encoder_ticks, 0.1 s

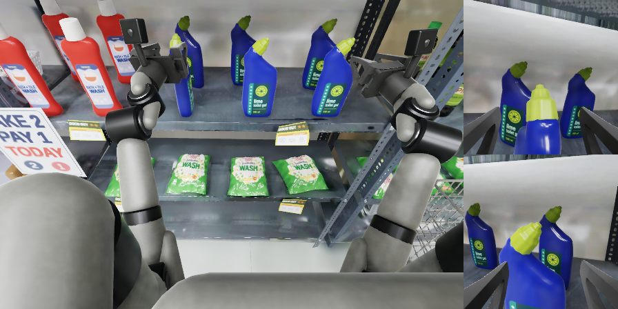R joints 7 -7 23 -140 -1 36 -41, 599 -258 193, 95 26 14, 27 -96 0, 65. L joints 3 0 12 -133 14 32 -20, 634 205 205, 95 -24 20, -27 -95 13, 72. Torso joints 560. Base. Camera 66 60 419, 70 0 -71, 0 -100 0
2130,1972,2311,453,2039,2461,1580,65,2084,2045,2186,534,2205,2417,1824,72,560,0,0,2048

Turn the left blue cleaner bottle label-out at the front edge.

2130,1972,2311,453,2039,2461,1580,66,2098,2042,2125,522,2126,2386,1913,74,560,0,0,2048
